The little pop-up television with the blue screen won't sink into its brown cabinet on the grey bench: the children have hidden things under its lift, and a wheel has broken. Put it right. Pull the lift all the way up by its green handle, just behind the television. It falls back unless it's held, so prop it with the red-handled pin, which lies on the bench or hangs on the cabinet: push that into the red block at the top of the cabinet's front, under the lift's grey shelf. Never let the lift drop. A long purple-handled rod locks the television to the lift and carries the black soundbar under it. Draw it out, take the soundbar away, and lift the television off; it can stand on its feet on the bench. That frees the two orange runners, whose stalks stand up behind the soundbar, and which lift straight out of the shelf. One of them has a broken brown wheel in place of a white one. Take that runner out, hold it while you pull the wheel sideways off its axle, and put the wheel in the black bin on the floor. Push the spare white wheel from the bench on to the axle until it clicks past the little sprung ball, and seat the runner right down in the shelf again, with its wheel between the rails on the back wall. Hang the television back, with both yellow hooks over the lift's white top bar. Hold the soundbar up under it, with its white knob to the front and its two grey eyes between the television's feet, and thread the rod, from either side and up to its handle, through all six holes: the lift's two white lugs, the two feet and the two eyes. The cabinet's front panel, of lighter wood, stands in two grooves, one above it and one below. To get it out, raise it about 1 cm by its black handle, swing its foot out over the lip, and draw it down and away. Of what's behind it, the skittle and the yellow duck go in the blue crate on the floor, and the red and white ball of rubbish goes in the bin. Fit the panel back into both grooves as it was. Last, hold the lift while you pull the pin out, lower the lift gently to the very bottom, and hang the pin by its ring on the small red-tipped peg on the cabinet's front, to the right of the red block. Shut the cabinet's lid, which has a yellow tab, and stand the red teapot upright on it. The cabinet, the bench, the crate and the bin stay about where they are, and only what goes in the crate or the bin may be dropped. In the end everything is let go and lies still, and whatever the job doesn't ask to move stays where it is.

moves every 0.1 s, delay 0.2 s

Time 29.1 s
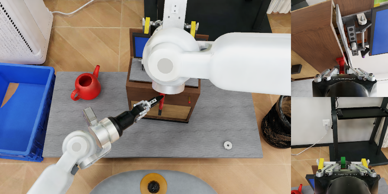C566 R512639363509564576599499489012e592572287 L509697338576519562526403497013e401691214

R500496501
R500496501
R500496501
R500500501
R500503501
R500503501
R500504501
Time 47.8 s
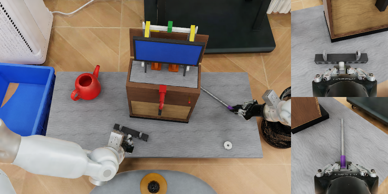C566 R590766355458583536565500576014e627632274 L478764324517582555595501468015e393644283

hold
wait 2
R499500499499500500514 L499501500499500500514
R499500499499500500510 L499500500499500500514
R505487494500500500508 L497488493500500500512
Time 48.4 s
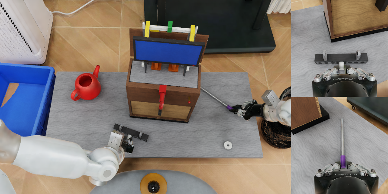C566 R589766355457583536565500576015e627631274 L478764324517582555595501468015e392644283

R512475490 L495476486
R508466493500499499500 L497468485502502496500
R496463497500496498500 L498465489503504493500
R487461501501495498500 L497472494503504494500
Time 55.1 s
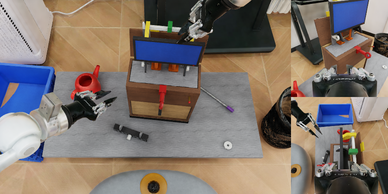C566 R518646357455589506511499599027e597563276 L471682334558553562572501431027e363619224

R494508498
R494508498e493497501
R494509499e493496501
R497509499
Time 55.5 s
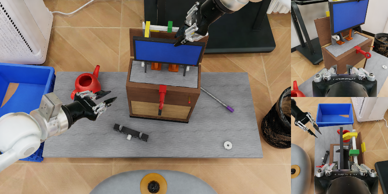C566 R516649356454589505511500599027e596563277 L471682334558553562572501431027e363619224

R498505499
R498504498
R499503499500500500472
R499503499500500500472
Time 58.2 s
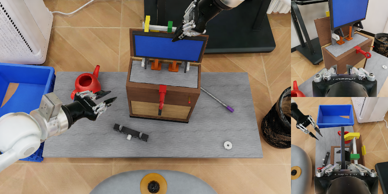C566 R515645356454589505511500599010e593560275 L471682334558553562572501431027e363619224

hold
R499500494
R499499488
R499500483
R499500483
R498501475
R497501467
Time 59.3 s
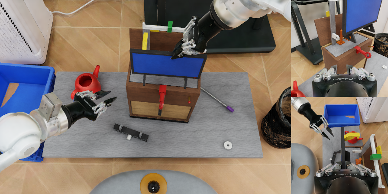C566 R515645339456590502508501600010e599557266 L471682334558553562572501431027e363619224

R531511483497493494490
R529512482496492495490
R528517484496492497490
R527520486496492499490
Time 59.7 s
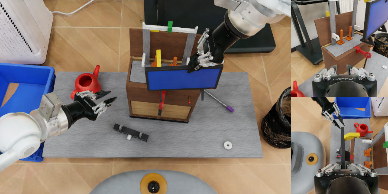C566 R527649331462592493496506600010e601556263 L471682334558553562572501431027e363619224

R524526487496493502490
R521530489496493503490e521522508
R518533490496493504490e520525510
R514533491496493506490
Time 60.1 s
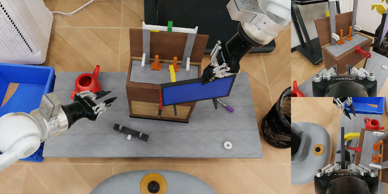C566 R536657327463592486485509598010e606561264 L471682334558553562572501431027e363619224

R515534492496494506490
R516535493496494505490
R515535494497494504490
R514535495498494504490
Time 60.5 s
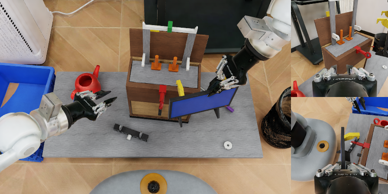C566 R541670324457588478473511596010e612569268 L471682334558553562572501431027e363619224

R513536497499494503490
R513537498499493502490
R512536499499493502490
R511536500500494501490
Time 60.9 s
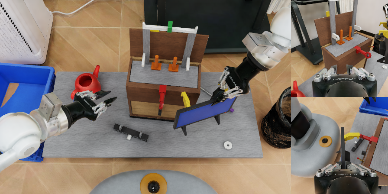C566 R546683324456585473463510592010e614577273 L471682334558553562572501431027e363619225

R509536501501493500490 L512500506497495502500
R508536501502493500490e500522515 L524498511494489504500
R507537502502493500490e500523514 L536494509495489505500
R506536502502493500490 L535495509495489505500
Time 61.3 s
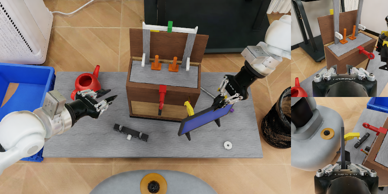C566 R550697325458586471454507588010e613584279 L474683337551558564579499439027e365617235

R507536503502493500490 L535495510495489504500
R507536502502493500490 L534494512495489505500
R508537502502493499490 L533494513495489505500e542493570
R507536502502493499490 L532493516496488504500e547496564
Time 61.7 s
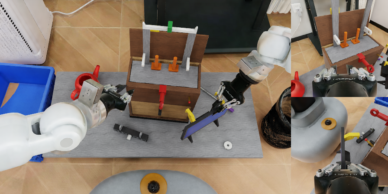C566 R553711327460587471445503583010e611592285 L486682340534567566589500455027e375611263

R507535503502493499490e501529510 L532495516495487502500
R507535502502493499490e503531507 L530495518494487502500
R502522500501497501490 L518496513497493501500
R501520498 L512495516499494500500
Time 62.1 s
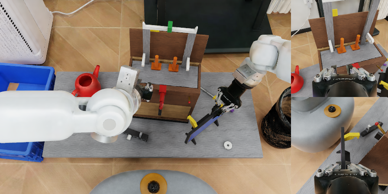C566 R556724330465589470436501577010e610600289 L498681346517574565596501473027e392608286

R501521499 L508497518498491500500
R502523497 L511496519498492500500
R501515497e503516501 L506497512499495500500e516487508
R501508497e506513498 L502498511500496500500e511486504
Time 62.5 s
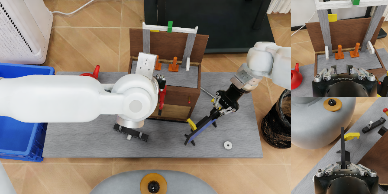C566 R556732330464589471436500577010e610606291 L502679352511576564598501482027e403605294

R500503498 L499498512500497501500
R501503497 L500500511500497500500
R502503497 L500500509500497500500
R501503497 L500500508e508491503
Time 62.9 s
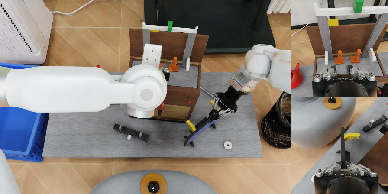C566 R556733330465589471436500577010e611609291 L502679356508576564599501487027e407602296

R501503497e505508497 L501500508500497500500e509489502
R501503498e506509497 L500498509500497501500
R501503497 L500500507500498501500
R501503498 L499500505
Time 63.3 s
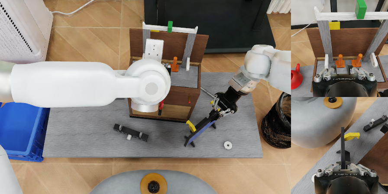C566 R556734330465589471436500577010e611610290 L503679359506576564599501490027e410600297

R501502498
R501502498
R500501498
R500501498
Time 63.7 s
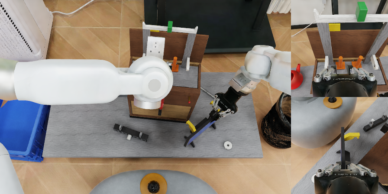C566 R556734330465589470436500577010e612611290 L503678360505576565600501491027e411600297

hold
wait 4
R501500500500499500518 L499508506
R501500500500499500518 L499516512
R500500501500500500515 L499514508
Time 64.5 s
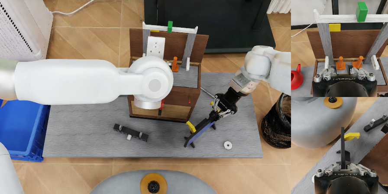C566 R556734329465589470436500577011e612611290 L503679361505576565600501491027e411600297

R502497501500500500505 L500512508
R503494502 L501511510
R502494503 L499511507
R503493504e506504495 L500508504
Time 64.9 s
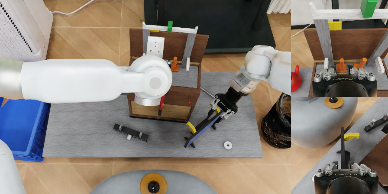C566 R557733329465589470436501576027e613611290 L503684365505576565600501491027e412603298

R504491504e508504494 L501506504
R503492505 L501506504
R502496503 L501503502
R502495502 L501502500e502495500
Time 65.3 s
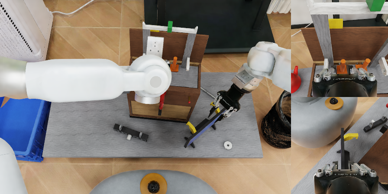C566 R558730331465589470435501576027e614612288 L502687367505576565600501491027e413604299

R502493503 Le502494500
R503492504 L500499501
R503493504e505503496
R502495503e505504496 L501499501500500499472
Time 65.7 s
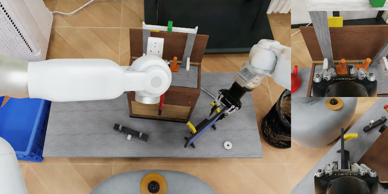C566 R558729331465589470435501576027e615611288 L503688367505576565600501491027e413603299

L501499500500500499472
L500499501500500500482
L499499501500499500490
L499500501500500500490
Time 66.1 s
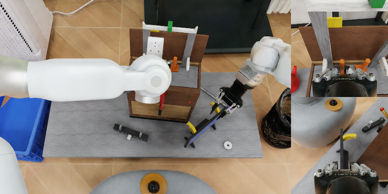C566 R559727332464589470436500577027e616612287 L503688367505576564600501491010e413603299

L499500501500500500490
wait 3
R500498500499501500500 L500492500
R500496499 L500485500
R500495500499502499506 L500476500
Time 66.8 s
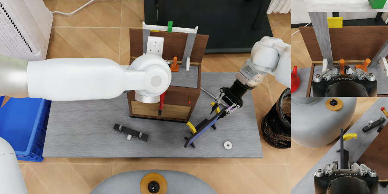C566 R559727332465588469436501577027e616612287 L503687367505576564600501491010e413602299

R499494500498502499506 L502472499
R498493499498502500507 L502470498
R499494500498502500500 L502470498
R499494500498502500505 L500480484e493497495
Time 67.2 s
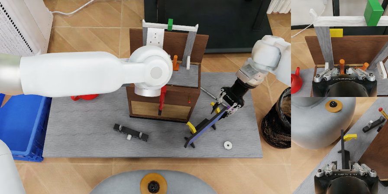C566 R559725331465588468438504578033e616611287 L502677367505577564600501492010e412599297

R500494501499502500500 L500490470e490501495
R499494501499502500505 L504498463500505499490
R499493500498503500500 L506500464502509499490
R499494500498503500506 L509499473505514499490
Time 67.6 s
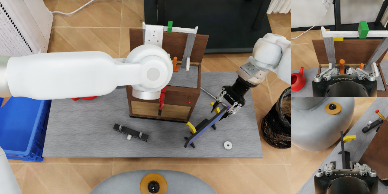C566 R560724331464587467440506580039e616611287 L501672359506576565600501491010e408597295

R500494501 L512501477505518499490
R500494500499502500505 L511502479505519499490
R499493500498502500500e496491502 L511502480505519499490
R499493499498502499500e495490503 L510504479505519499490
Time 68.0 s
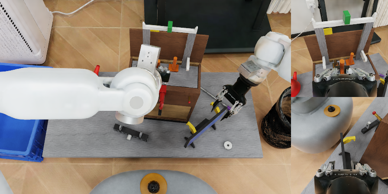C566 R560722331463587466443508582045e616610286 L506670351522570568595501468010e400598290

R500494499498502498500 L510505479506518499490
R499494498 L509507478506518499490
R498495498498501500500 L510509477506518499490
R498494498498502500500 L508510477506517500490e480520484
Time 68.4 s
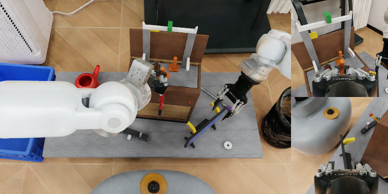C566 R560719330463586465445511583046e615607287 L511669345542562567583504444010e390602283

R499495499499502499500e495490502 L509511476507518501490e482520485
R498494498498502499500e494488503 L510512476508517500490
R499494498 L509514476508516500490
R499495499498501499500 L508516474508516500490
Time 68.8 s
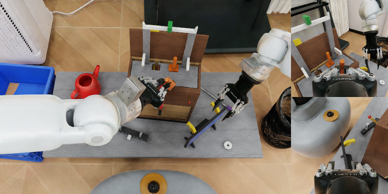C566 R560718329463585463448514584046e615606287 L515671338558553562567514427010e383608276

R499495498498502499500 L507516475509516500490
R499495499 L508518475509516500490
R498494498498502500500e495489502 L508519477509515500490
R498494498498502500500e493488503 L509520480510514500490
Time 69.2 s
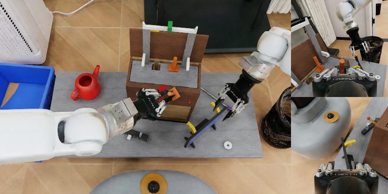C566 R560716329464585462450516585046e614604287 L519675329572543555548527416010e379612272

R501495499499501498500 L509521482511513500490e499517500
R499494499499502499500 L511522482512513501490e502518504
R497494497498502499500 L512522484512513502490
R498495496 L514523486512513501490
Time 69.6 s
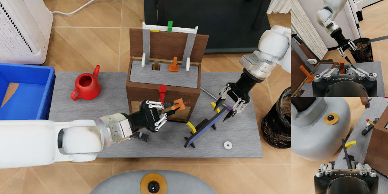C566 R560714328463584461453519586046e612601288 L523680322582533547531544415010e379617272

R498495497498501499500 L515523488513512501490
R498495497e492490503 L516526491513511501490
R498495498498502499500e491488504 L517524492514511501490
R500495498498501498500 L517526493514511501490e516521516
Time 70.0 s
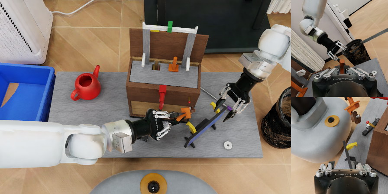C566 R559712326463584459454522586046e612599288 L530687317589525537515562423010e383622277

R500495497498501498500 L518525493514511501490e517523515
R498495497 L518524495514510500490
R497495497498501499500 L519522495515510500490
R498497498e493491503 L511516496508506501490
